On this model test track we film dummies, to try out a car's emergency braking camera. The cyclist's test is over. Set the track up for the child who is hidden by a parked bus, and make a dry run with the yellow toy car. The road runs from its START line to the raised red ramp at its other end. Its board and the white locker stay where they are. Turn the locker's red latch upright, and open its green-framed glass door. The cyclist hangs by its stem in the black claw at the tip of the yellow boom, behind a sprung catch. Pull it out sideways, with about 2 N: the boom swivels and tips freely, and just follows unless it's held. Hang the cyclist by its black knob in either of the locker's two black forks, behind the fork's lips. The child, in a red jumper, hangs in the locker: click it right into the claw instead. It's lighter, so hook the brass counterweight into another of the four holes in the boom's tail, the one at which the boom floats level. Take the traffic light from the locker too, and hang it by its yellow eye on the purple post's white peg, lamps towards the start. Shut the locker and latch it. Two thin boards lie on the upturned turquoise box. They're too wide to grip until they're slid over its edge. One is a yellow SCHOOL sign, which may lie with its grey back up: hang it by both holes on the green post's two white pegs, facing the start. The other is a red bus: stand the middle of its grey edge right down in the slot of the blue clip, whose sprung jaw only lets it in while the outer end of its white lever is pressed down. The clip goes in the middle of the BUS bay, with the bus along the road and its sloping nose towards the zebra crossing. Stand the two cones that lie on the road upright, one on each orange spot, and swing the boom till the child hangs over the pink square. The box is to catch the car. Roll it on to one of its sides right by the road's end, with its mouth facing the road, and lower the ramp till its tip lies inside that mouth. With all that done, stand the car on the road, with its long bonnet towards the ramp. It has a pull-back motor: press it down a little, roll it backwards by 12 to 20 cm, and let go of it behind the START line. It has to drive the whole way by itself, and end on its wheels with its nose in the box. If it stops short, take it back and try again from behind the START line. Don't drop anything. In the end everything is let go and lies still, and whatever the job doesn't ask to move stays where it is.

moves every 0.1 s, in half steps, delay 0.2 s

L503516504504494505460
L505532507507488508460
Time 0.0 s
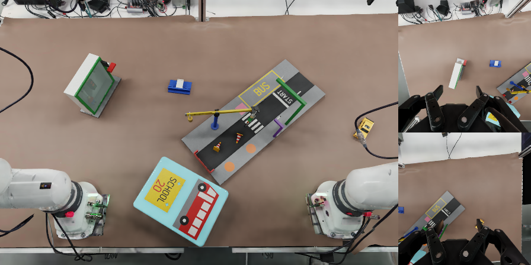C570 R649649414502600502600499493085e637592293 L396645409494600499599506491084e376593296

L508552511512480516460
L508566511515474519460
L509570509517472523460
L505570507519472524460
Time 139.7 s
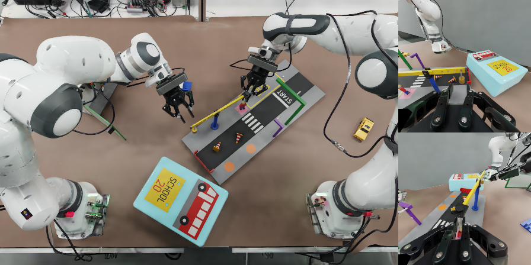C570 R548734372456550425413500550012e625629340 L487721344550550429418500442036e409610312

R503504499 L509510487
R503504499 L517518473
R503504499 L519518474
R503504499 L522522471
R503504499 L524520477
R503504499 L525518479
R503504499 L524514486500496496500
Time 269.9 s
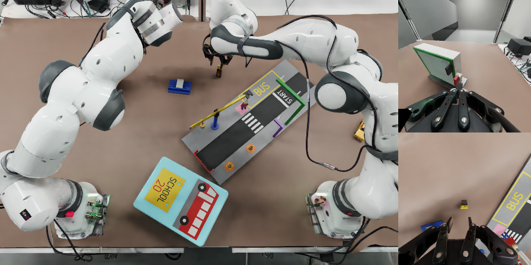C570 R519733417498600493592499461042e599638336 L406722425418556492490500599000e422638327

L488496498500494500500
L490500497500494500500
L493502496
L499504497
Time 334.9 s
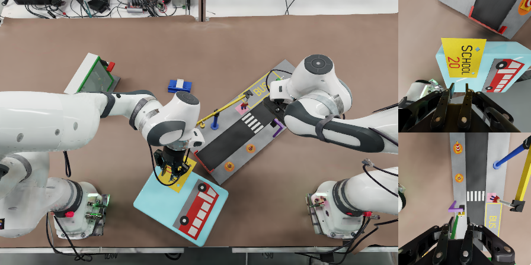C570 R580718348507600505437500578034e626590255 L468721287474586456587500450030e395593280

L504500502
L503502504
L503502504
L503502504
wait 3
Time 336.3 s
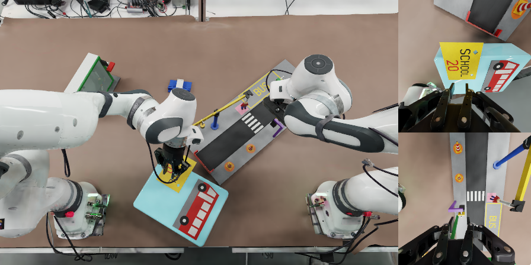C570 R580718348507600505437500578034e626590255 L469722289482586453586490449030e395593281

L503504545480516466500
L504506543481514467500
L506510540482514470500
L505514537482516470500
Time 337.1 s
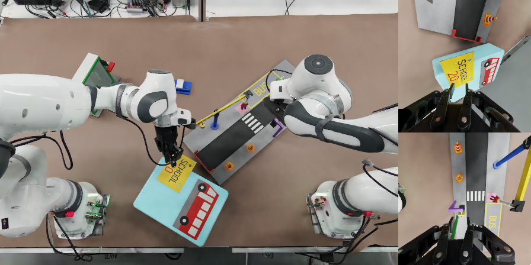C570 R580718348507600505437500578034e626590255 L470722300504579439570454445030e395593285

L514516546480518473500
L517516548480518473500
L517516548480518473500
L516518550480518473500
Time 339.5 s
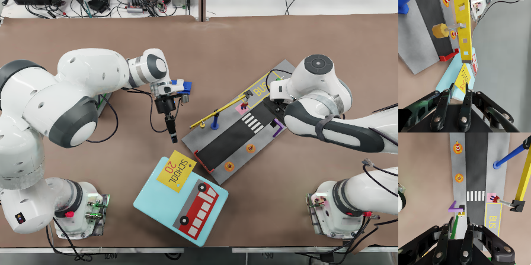C570 R580718348507600505437500578034e626590255 L473725322523544413512410458030e417614309

L501512507
L502508505
hold
L501496498
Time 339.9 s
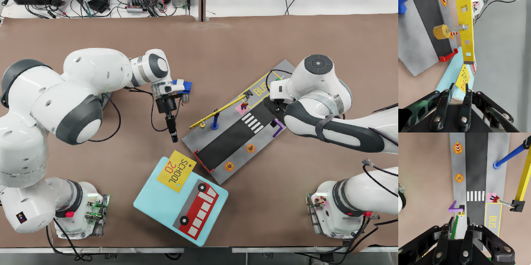C570 R580718348507600505437500578034e626590255 L473727323523540411510408461030e418617311

L500492496
L499494497
L497494496
L497494496
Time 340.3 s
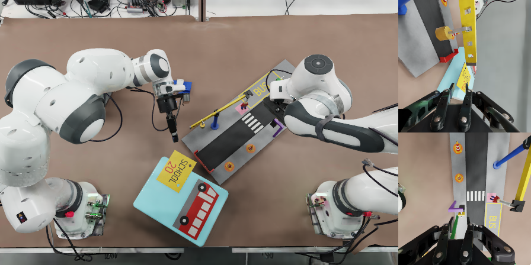C570 R580718348507600505437500578034e626590255 L474727323522540411509408461030e419618312

L497494496
L497494496
L497494496
L497494496
L497496496
L496500495
L496502495
L496502495
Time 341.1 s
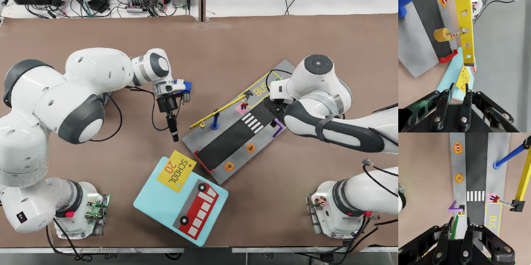C570 R580718348507600505437500578034e626590255 L474726324523540411509408461030e419617312

L497502496
hold
hold
hold
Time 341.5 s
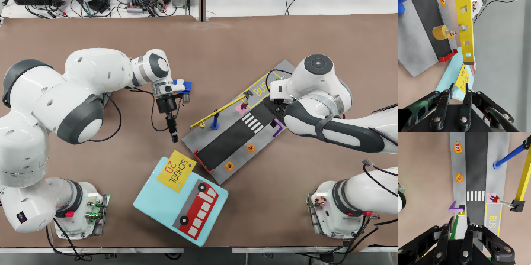C570 R580718348507600505437500578034e626590255 L474726323523540411509408461030e418617312

L501504503
L501504503
hold
hold
hold
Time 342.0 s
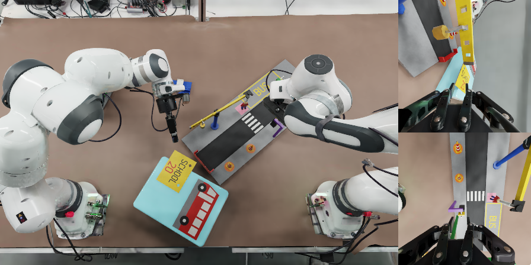C570 R580718348507600505437500578034e626590255 L474727323523540411510408461030e418617311

hold
L499508497492500498500
L498514495484500496500
L499524490468500492500
L501534489455500487500
L505546491448500483500
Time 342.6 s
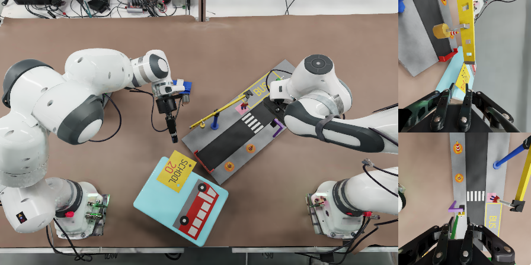C570 R580718348507600505437500578034e626590255 L473727321522538410510407464030e419619313

L509554500444500481500
L515550492449500481500
L518542483455500482500
L522528473470500484500
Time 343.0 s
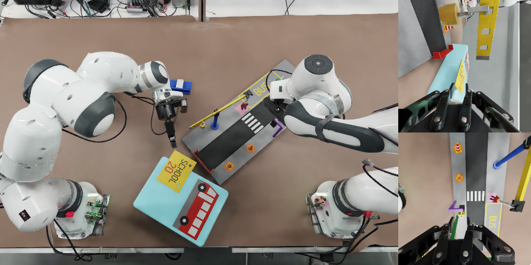C570 R580718348507600505437500578034e626590255 L472732317525515404507401487030e422629320

L522512471481502485500
L522500476489500487500
L519492481492500489500
L516492484494500490500
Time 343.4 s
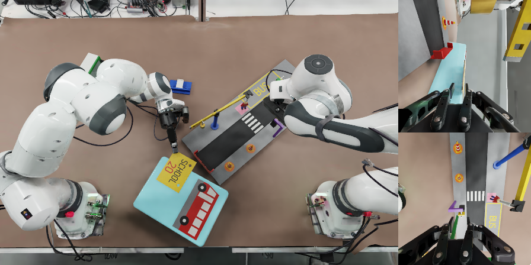C570 R580718348507600505437500578034e626590255 L474736312525504403504400497030e425638324

L513494484494498490500
L512494482494498490500
L511496481495496493500
L510496478495496493500
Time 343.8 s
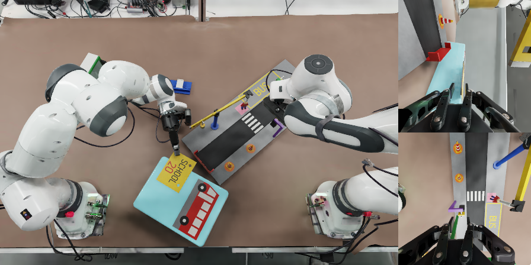C570 R580718348507600505437500578034e626590255 L476736310524503403504400498030e426638323

L508496481496496491500
L508496486498496492500
L508496493498496492500
L507496495498496492500
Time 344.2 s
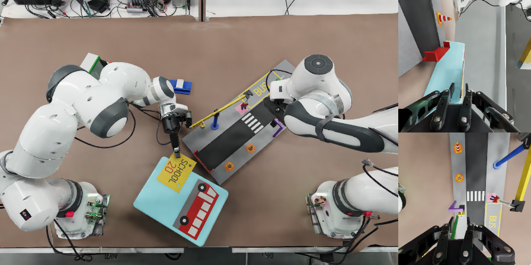C570 R580718348507600505437500578034e626590255 L476736307523502403504400499030e426638323

L508496498498496492500
L508496498498496492500
L505496498498496495500
L503496499498496495500
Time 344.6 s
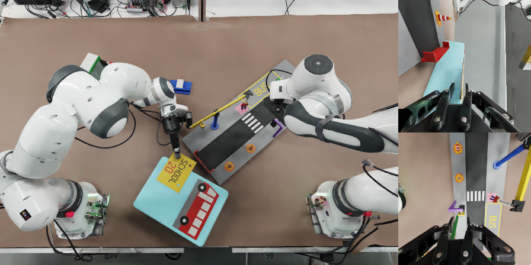C570 R580718348507600505437500578034e626590255 L476736307524501403502400499030e426638323

hold
hold
hold
hold
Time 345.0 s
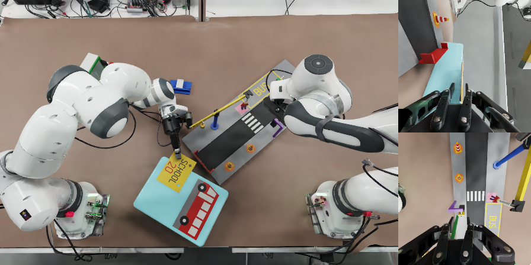C570 R580718348507600505437500578034e626590255 L477735306525500403500400500030e426638323

hold
hold
hold
hold
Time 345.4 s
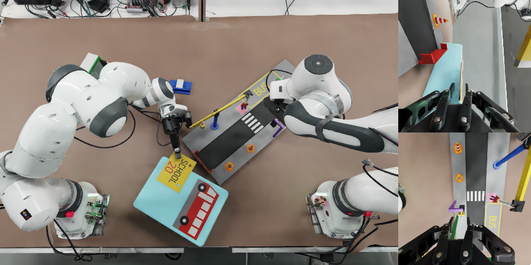C570 R580718348507600505437500578034e626590255 L477735307526500403499400500030e426638323

hold
L500502500499500502470
L500502500499500502470
L500502500499500502471
L500502500499500502485
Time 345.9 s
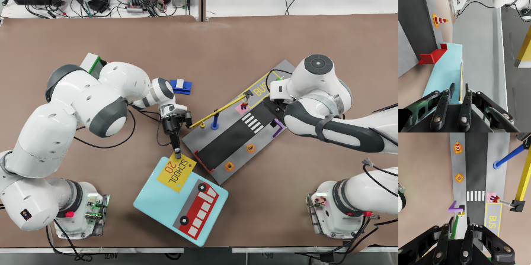C570 R580718348507600505437500578034e626590255 L477735307525500403499400500015e426637323

L500504500
L500504500
hold
hold
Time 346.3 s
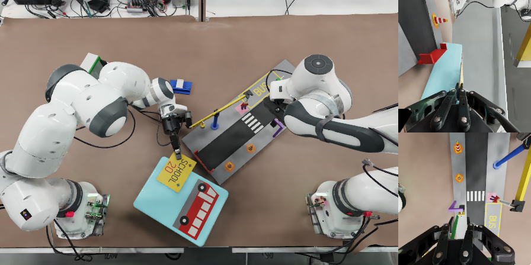C570 R580718348507600505437500578034e626590255 L477735307526500403500400500004e426637323

hold
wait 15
R488484509496502507500 L498484504
R479470518492506514500 L498466508
R470456527490508522500 L497436514
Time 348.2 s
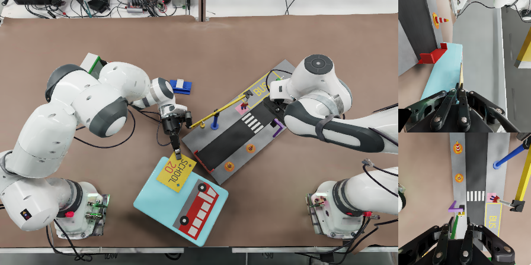C570 R580718348506600505437500578034e626590255 L477735307526500403500400501004e426637323

R462448532487510525500 L495406518
R463452530488508523500 L494384519
R459452530485510524500 L492368523497500501497
R455452532484510525500 L489364524494500503497
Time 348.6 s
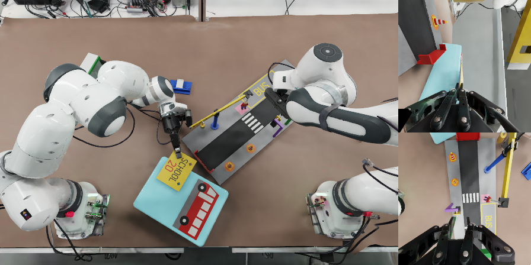C570 R577711353496600502442496581034e628590256 L478730309526500403500400500004e424634322

R451450535482510529500 L492382536484500509497
R448450540481512531500 L495404547477498513497
R448452545481512531500 L501424560469496515497
R446456548479512530500 L508436573465494518497
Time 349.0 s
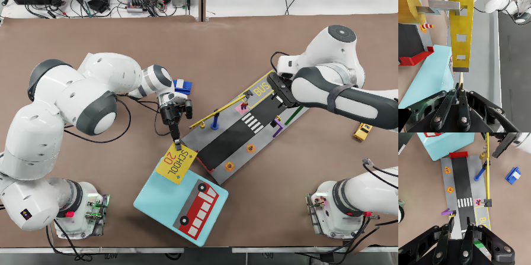C570 R571701356482598498448493585034e629590257 L478716313527498404504400504004e421629322

R445460550479512530500 L513444577464496517497
R447462551479510530500 L513450580464498517497
R448462554479510530500 L514452578465500515497
R450462555479510530500 L515452577465500515497
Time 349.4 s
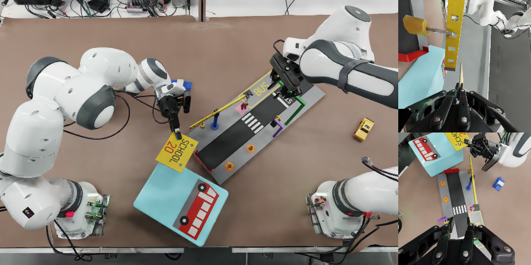C570 R564692361467594493455491589034e630589260 L480709323534486407513403519004e418632326

R450460555479512530500 L513450576465500515496
R451460557479512530500 L512448575466502513497
R451460557479512530500 L510446574466502513496
R452462558479512530500 L508446573466502513497
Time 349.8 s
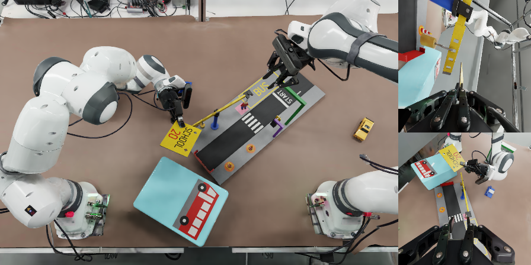C570 R557683366452587489463491592034e630589266 L483705333540475412521409535004e417638331

R454464559480512528500 L507446575466502513497
R456464560480512528500 L507446575466502513497
R456464560480512528500 L505446574466502511496
R455464562479512530500 L505446571466502511497
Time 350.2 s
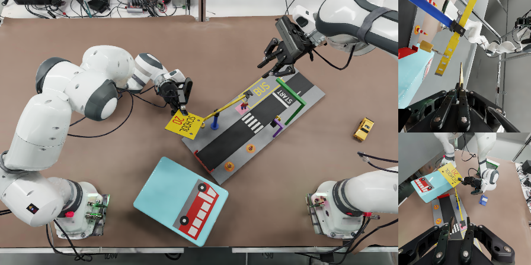C570 R551673371439578487470493595034e630589270 L486701343547465419528418551004e414642335

R455464562478514529500 L505446571467502510497
R457466563478514527500 L503446570467502510497
R458468564478514527500 L504446568467502510497
R458468564478514527500 L504446568467502510497
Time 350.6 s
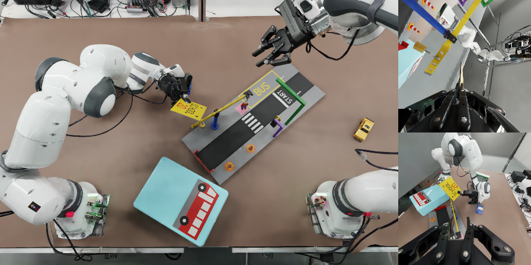C570 R544664376426566486477495597034e630589275 L489696354554457427532430564004e412645338

R457466566477516526500 L506446569469502511497
R457466566477516526500 L507448570468502512497
R456464569476516528500 L510450569470500513497
R455462571475516530500 L511450568470500513497
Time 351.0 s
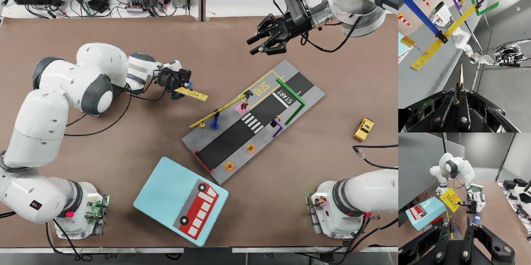C570 R538655382416553487484498599034e630589280 L490691364559450437535445576004e409645339

R456462572475516530500 L511448568472500514496
R455464574475516530500 L512444566472500514496
R460474569477514526500 L512440566472498514496
R465482565477512522500 L512436566472498514496
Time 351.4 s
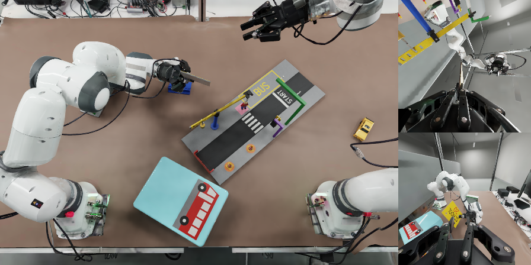C570 R531644388408537490491504599034e629590283 L493688374566447447536461585004e407645341

R479500552482510513500 L512432566469498515497
R490514544485506506500 L511430563469498515497
R496524537487504502500 L507438542476498510496
R500526534488504500500 L504440534479498509496
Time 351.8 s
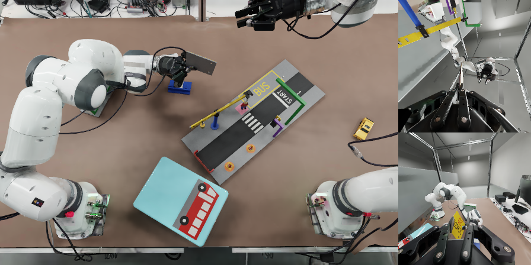C570 R526638392404528492494508600034e628591286 L496684386572446458536478590004e405644341

R500528534488504500500 L504444527482500508496
R500528534489504499500 L504446527482500508497
R499526531491502500500 L502446522483500507496
R498522524494502499500 L500450513489500503497
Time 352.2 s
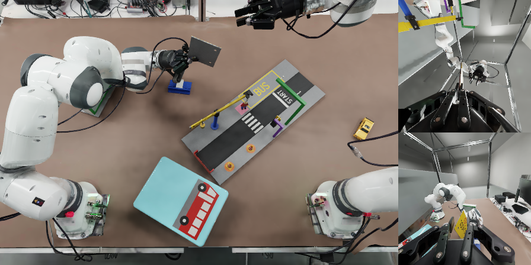C570 R527639393404528492495510599034e628591288 L497681392576446464536489593004e403641341

R497514514 L498452508490500501496
R498506504 L498454508490500501496
R499498497 L497454510490500501496
R501494494 L499452511490500501497
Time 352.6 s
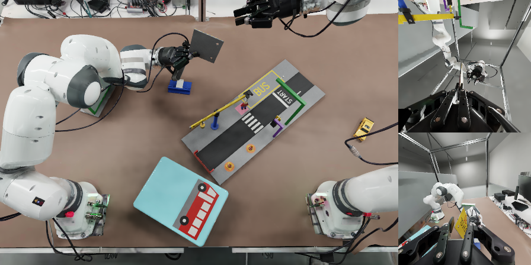C570 R526643397404527492495513599034e627592292 L498680396579447468535495594004e403639340

R504494493 L499452511490500501496
R506498494 L497452505493500501496
R506500494 L496454500
R506500494 L494456494
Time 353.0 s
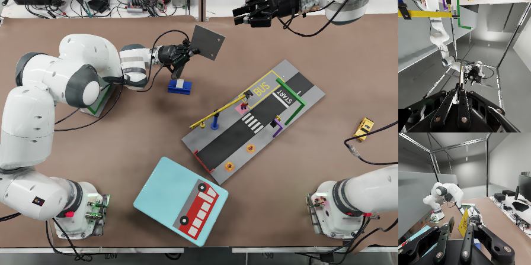C570 R526642397404527492495513599034e627592292 L499679398580447471534499594004e402638340

R504500493 L494458494
R504502493 L494460494
R504504493 L494464494
R504506493 L496474495
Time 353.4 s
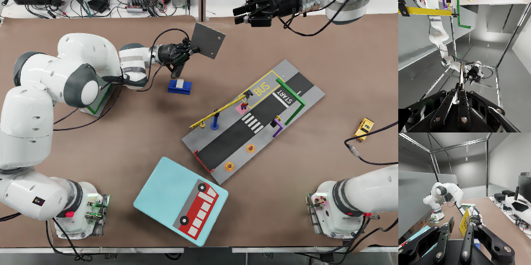C570 R526641397404527492495513599034e627592292 L498677398580447471534500594004e402637339

R503508495 L497488496
R502506496
R501504498 L500506500
L500508500
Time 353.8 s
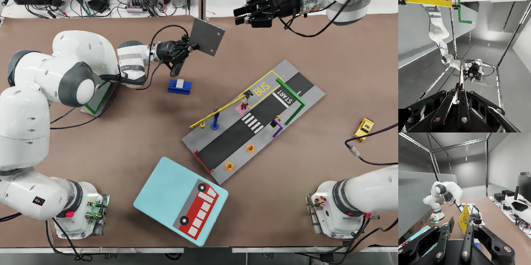C570 R526642396404528492496513599034e627592291 L498673397579447471534500594004e401634338

L501504503
L501504503
L501502503
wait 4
R495502497503508499500
R490504493505516498500
R482508483508530498500
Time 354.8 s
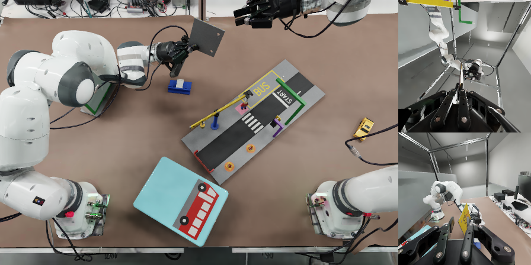C570 R526642396404528493497513599034e627591290 L498673397580447472534501594004e401634338

R477506471512540500500
R474508463513544498500
R479512459513546498500
R471514470510536499500
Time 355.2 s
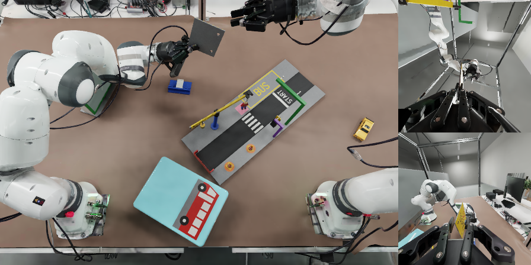C570 R522644396406531511515508599034e627590283 L498673397580447471534501594004e401634338

R463518484509526500500
R470514497505514503500
R466516511503508504500
R466514520
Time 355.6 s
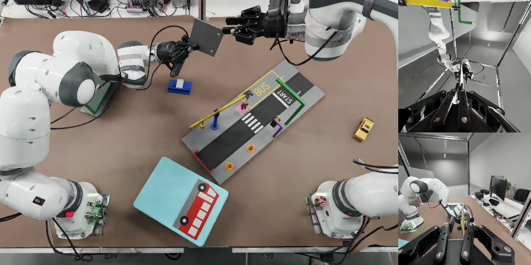C570 R518646391410533529531502595034e627589274 L498674398580447471534500594004e401635338

R467514523
R459512525
R457508529
R455504528501500507500
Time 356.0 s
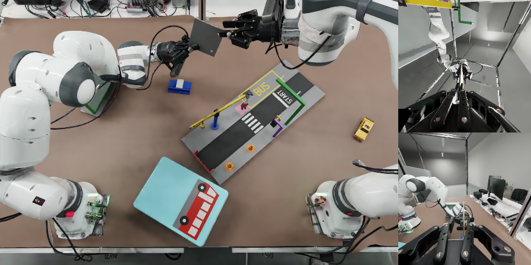C570 R516648391411533530532502595034e626589275 L498674398579447471534500594004e401635338

R461502526501500507500
R462502527
R462502527
R461502526
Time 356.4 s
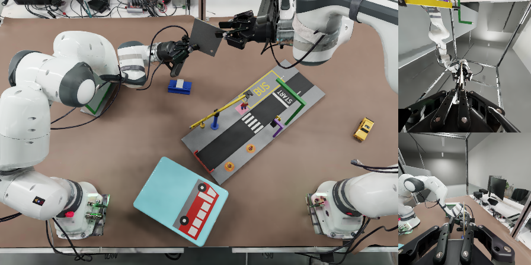C570 R513649392410533530532502595034e625589277 L498674398579447471534500594004e401635338

R461502526
R466502525
R471500523
R474500522
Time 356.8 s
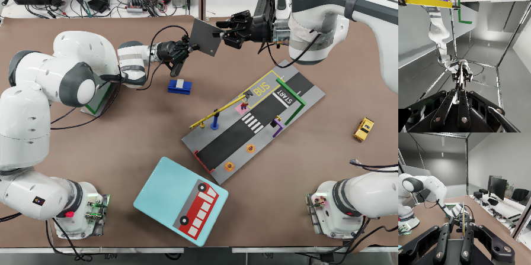C570 R511650393410533530532502595034e625590279 L498673398579446471534500594004e401635338

R477498522
R478498520
R482500517
R486502513
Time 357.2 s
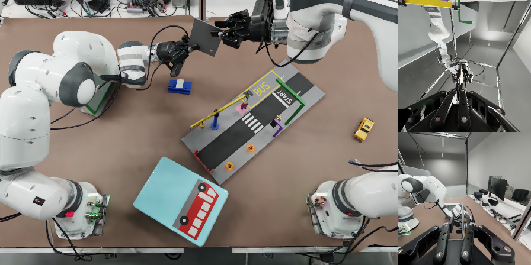C570 R509649394410532530532502595034e624590281 L498673398579446471534500594004e401635338

R493502510
R498498504
R501496498
R503496495
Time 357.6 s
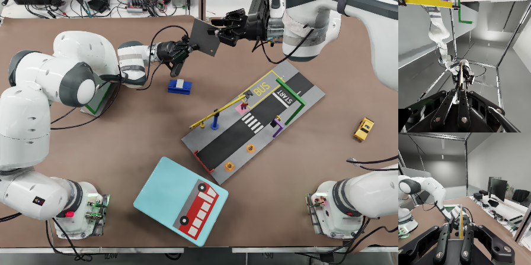C570 R507650396410530530532503595034e623591283 L498673398579446471534500594004e401635338

R503496495
R506498494
R506498494
R505498496
R505498496
R505498496
R505498496
R505498496
R505498496
R505500496
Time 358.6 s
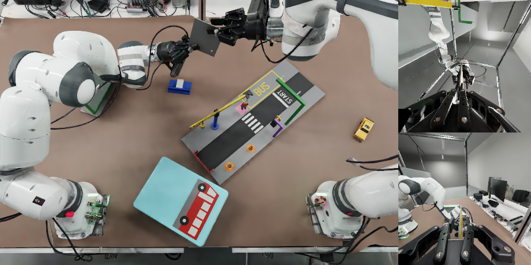C570 R507649396410530530532502595034e623591284 L498673398579446471534500594004e401635338

R505504496
R505504496
R504504497
hold
